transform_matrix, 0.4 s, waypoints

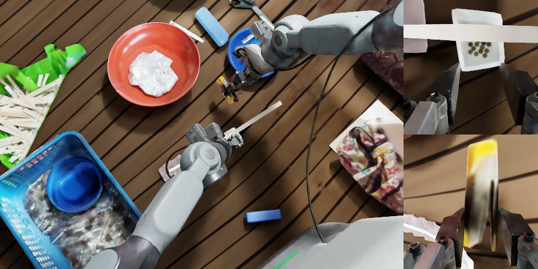R 496 -232 102, 12 50 -86, -8 -86 -51, 30. L 365 -159 60, 7 -51 -86, -8 -86 50, 35. Camera 216 79 1224, 19 -14 -97, -60 -80 0
right matrix: 0.989 -0.077 0.122 0.496 -0.128 -0.859 0.495 -0.232 0.067 -0.506 -0.860 0.102; gripper: 0.030
left matrix: 0.995 -0.077 0.066 0.365 -0.033 -0.861 -0.508 -0.159 0.096 0.503 -0.859 0.060; gripper: 0.035

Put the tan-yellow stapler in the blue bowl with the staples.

right matrix: 0.991 -0.064 0.114 0.515 -0.098 -0.943 0.319 -0.286 0.087 -0.327 -0.941 0.107; gripper: 0.026
left matrix: 0.992 -0.087 0.089 0.366 -0.048 -0.927 -0.372 -0.167 0.115 0.364 -0.924 0.034; gripper: 0.028
